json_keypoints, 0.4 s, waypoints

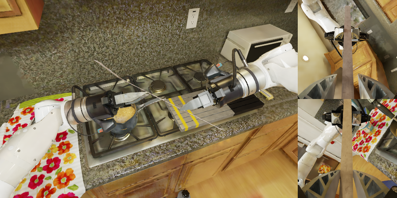R 354 -144 323, 10 94 -33, 56 -33 -76, 16. L 428 -57 341, -24 -95 22, 55 -32 -77, 29. Camera 95 56 684, 65 -24 -72, -35 -94 0
{"right": {"points": [342.0, -256.6, 362.6, 343.3, -138.1, 336.4, 363.8, -150.1, 308.6]}, "left": {"points": [456.9, 56.9, 314.1, 441.5, -64.4, 321.4, 414.5, -48.6, 359.7]}}

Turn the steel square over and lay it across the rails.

{"right": {"points": [341.8, -256.7, 362.5, 347.8, -140.9, 330.1, 359.0, -147.4, 314.9]}, "left": {"points": [462.4, 103.6, 298.4, 452.9, -18.9, 307.3, 424.0, -0.8, 351.3]}}
